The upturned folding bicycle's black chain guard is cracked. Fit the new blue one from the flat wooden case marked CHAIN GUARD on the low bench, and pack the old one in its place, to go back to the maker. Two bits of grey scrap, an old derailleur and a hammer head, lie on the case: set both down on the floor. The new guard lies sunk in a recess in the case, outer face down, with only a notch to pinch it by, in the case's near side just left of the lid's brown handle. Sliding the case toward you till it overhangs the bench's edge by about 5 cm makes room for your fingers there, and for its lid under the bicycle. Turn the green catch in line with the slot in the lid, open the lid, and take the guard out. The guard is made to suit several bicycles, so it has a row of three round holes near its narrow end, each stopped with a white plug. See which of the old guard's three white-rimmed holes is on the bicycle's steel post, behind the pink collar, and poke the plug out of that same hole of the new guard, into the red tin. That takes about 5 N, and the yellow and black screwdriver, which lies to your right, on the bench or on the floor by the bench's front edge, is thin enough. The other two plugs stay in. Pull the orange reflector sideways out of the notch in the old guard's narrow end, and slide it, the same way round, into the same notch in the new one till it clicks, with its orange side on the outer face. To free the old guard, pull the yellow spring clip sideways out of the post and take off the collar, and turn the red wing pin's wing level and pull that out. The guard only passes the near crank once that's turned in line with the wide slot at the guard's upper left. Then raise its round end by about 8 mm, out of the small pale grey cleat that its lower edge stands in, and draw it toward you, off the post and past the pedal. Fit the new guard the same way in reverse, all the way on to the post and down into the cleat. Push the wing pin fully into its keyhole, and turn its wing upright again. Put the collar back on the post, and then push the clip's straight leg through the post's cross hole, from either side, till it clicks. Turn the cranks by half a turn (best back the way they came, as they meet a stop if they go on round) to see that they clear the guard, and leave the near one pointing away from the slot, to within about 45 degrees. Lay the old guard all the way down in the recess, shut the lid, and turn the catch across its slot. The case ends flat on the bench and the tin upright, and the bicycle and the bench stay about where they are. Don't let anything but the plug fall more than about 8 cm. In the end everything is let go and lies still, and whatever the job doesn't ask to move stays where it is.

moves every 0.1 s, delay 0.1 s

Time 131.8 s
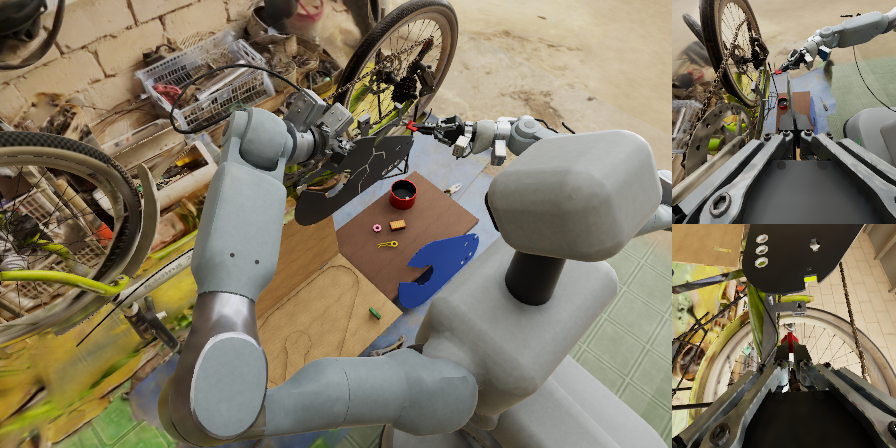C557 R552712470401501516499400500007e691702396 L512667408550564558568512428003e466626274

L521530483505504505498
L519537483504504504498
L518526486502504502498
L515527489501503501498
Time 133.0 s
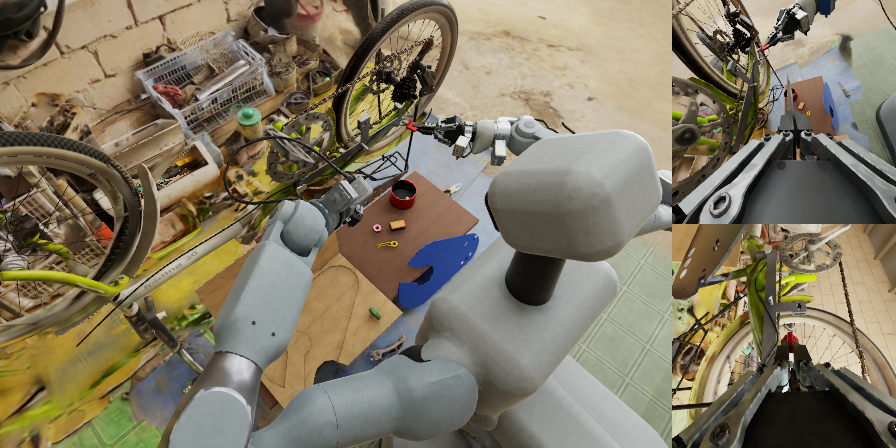C557 R552712470401501516499400500007e691702396 L516701401541561568564534431003e462641263

L512531493503503501498
L513538491502503501498
L514528490
L514527490501502501498
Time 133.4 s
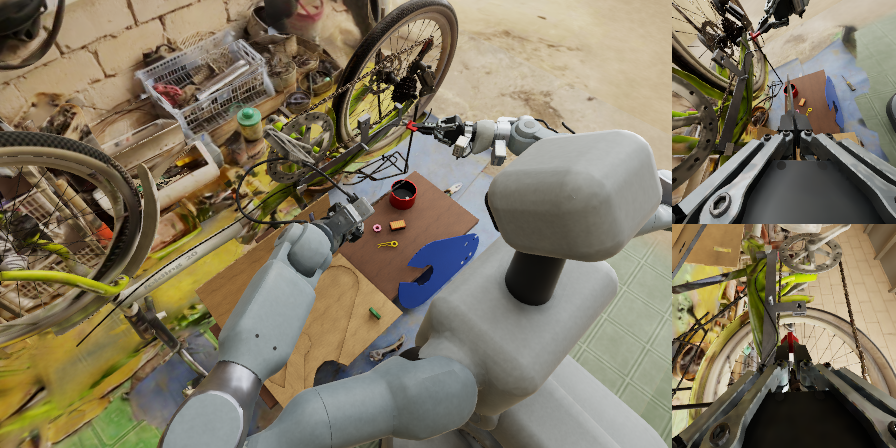C557 R552712470401501516499400500007e691702396 L517713400539560570562539432003e459648263

L513530490504502503498
L516538484503503502498e495524496
L516527487501503501498e496520497
L516526487502502501498
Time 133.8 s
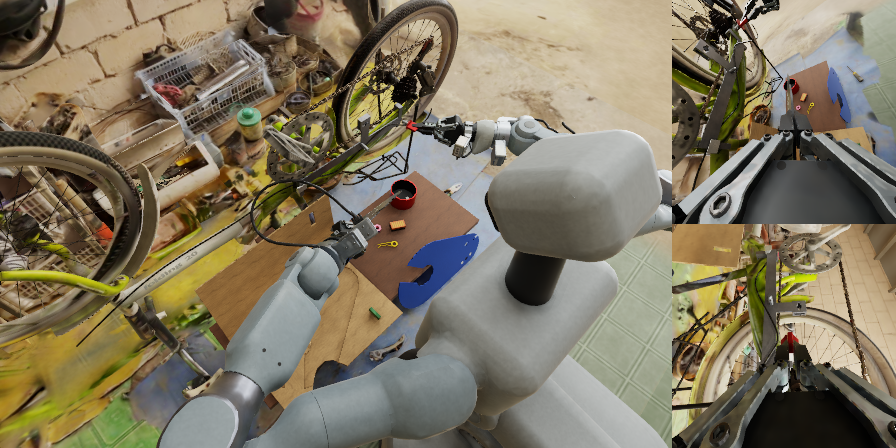C557 R552712470401501516499400500007e691702396 L518725397536558573559547434003e458653262

L516528486506502504498
L518536480504502503498
L518526483502503501498
L517524483503502502498
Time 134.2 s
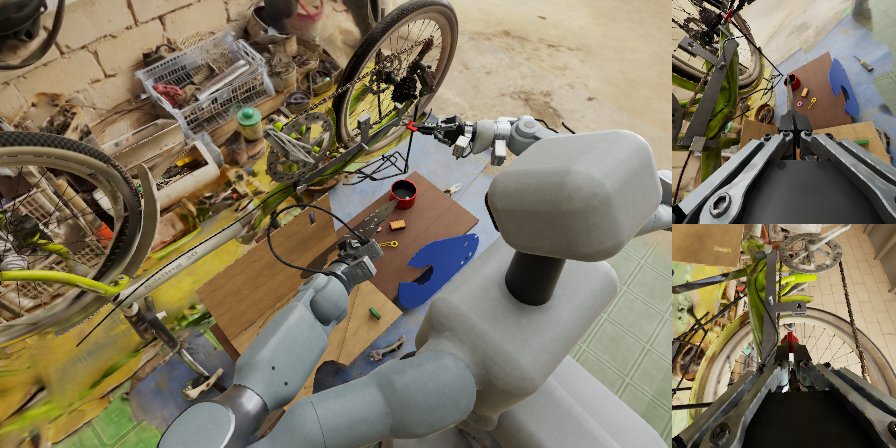C557 R552712470401501516499400500007e691702396 L520736393532554578555556439003e457660260

L515527482506502504498
L519535477505502504498e499523495
L516526482503502502498e499519497
L515524481503501502498
